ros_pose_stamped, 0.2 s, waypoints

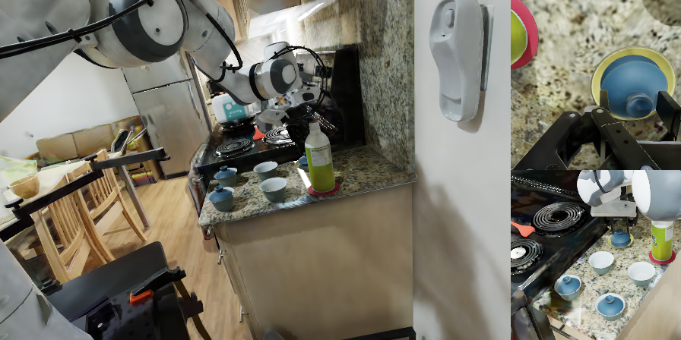R 722 308 62, 10 -2 -99, 8 100 -2, 50. Camera 229 -386 393, 36 85 -38, 85 -47 -23
pose: {position: {x: 0.7219, y: 0.3079, z: 0.0619}, orientation: {x: 0.040, y: 0.998, z: -0.010, w: 0.050}}
gripper: {position: 0.0502}

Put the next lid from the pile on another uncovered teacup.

pose: {position: {x: 0.7271, y: 0.3132, z: 0.0587}, orientation: {x: 0.044, y: 0.998, z: -0.004, w: 0.048}}
gripper: {position: 0.0497}
